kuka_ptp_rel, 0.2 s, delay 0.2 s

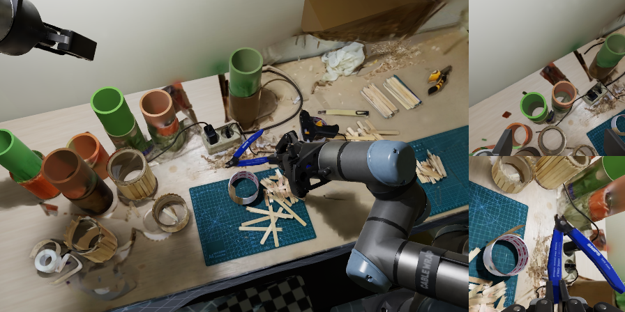R joints -45 -75 -142 -10 88 -60, 422 -164 216, 50 46 -74, 80 9 60, 9. L joints -93 -89 -70 -84 79 25, 556 170 547, 43 -22 -88, -51 -86 -3, 87. Camera 94 20 1010, 41 -11 -90, -26 -96 0

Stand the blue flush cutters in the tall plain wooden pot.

R: PTP_REL {A1 4.67, A2 -8.21, A3 13.33, A4 -15.55, A5 -7.72, A6 -1.57}
R: GRIP(0.0)
L: GRIP(87.2)
